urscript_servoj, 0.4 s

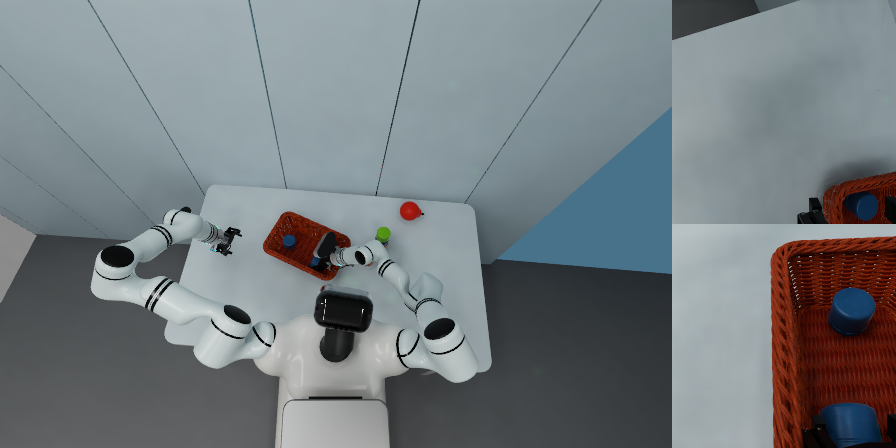R joints 50 123 -119 -51 52 44 -31, 370 83 61, 20 53 -83, 91 -41 -4, 58. L joints -38 -33 -31 -94 -113 40 104, 350 369 233, 27 -13 -96, 86 -41 30, 61. Camera -123 7 1336, 46 1 -89, 6 -100 2
servoj([0.8785, 2.1415, -2.0817, -0.8899, 0.9097, 0.7655, -0.5374]) # right
rq_move(17) # right
servoj([-0.6671, -0.5701, -0.5426, -1.6383, -1.9711, 0.6991, 1.8215]) # left
rq_move(6) # left

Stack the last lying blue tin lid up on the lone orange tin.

servoj([0.9192, 2.1678, -2.1249, -0.7468, 1.0098, 0.6653, -0.6144]) # right
rq_move(21) # right
rq_move(0) # left
